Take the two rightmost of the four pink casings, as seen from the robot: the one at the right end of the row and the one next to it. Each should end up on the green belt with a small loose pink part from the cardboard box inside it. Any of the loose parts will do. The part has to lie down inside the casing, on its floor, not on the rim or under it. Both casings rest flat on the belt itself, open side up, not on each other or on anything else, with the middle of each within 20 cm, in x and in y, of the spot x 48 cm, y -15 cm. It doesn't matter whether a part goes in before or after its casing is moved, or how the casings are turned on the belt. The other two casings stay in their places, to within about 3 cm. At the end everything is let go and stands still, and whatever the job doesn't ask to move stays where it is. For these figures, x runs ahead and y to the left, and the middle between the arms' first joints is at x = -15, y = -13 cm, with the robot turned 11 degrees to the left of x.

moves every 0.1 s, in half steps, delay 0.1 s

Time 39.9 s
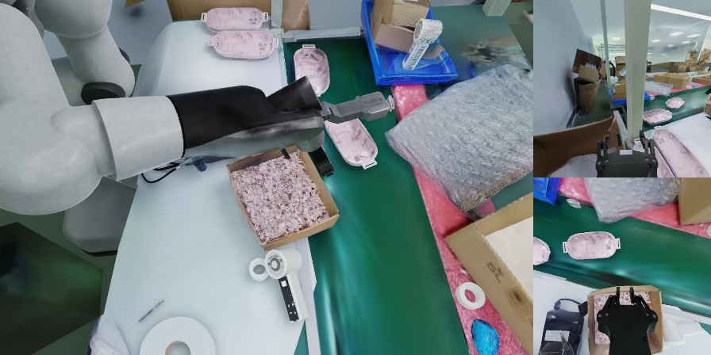C562 R530671347535593511532499405023e441583306 L486654508595523477477500403069e351640492

R426514504499488504500e459486478
R455510504501492503500e475494486
R484502502e489498495
R498500499
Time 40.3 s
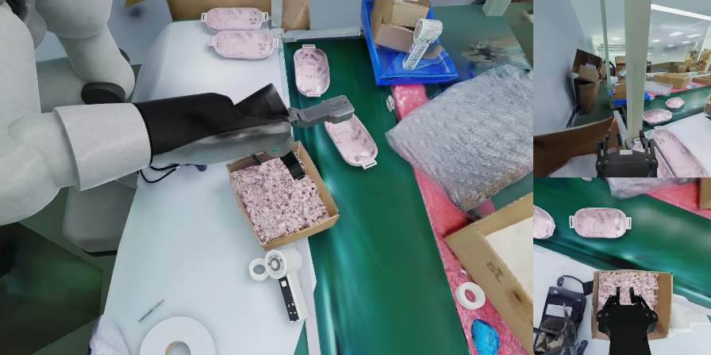C562 R517674347531594514539500408023e434580302 L486654508595523477477500403069e351640492

hold
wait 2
R500510500
R498518499
R496526499
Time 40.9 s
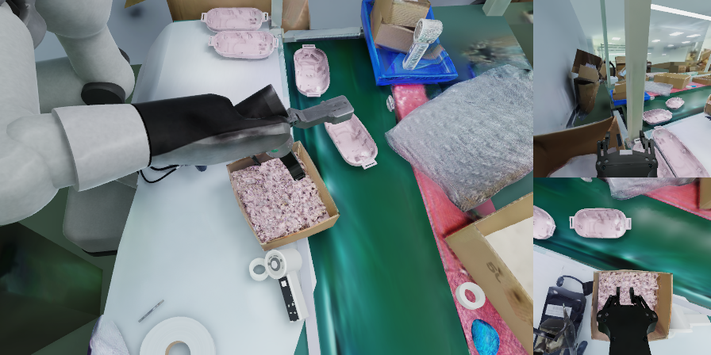C562 R517675347532594514539500408023e434580302 L486654508595523477477500403069e351640492

R497526501
R497526501
R497526501
R497528501
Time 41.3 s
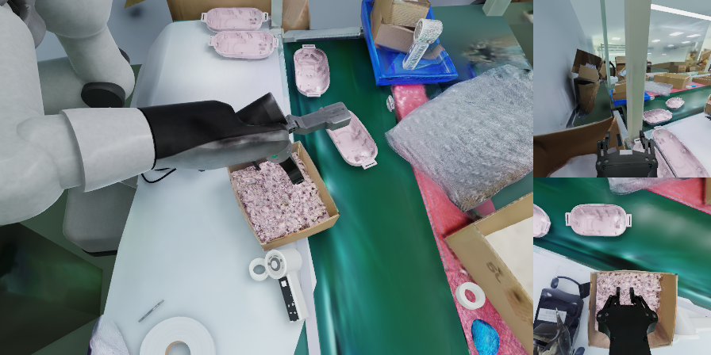C562 R517679347532594514539500408023e435581302 L486654508595523477477500403069e351640492

R497526501
R496526502
R496526502
R497524501
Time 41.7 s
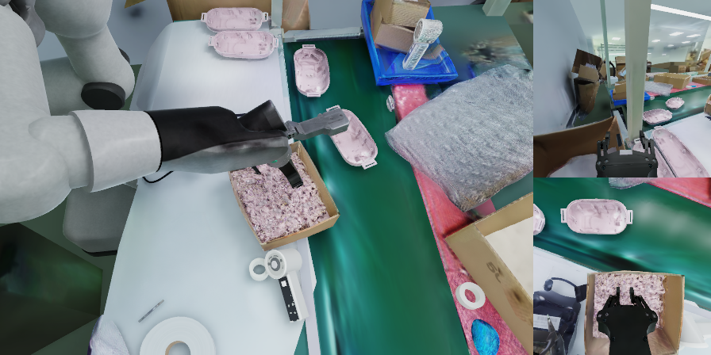C562 R517683347532594514539500408023e436582303 L486654508595523477477500403069e351640492

R497522501
R497518501
R497516501
R497510501499500502489
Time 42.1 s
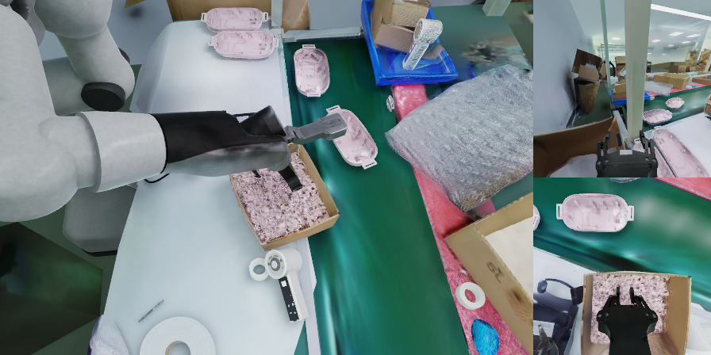C562 R517687347532594514539500408023e438583304 L486654508595523477477500403069e351640492

R497508501499500502489
R497506501500500500480
R497504501500500500485
R497504501500500500492
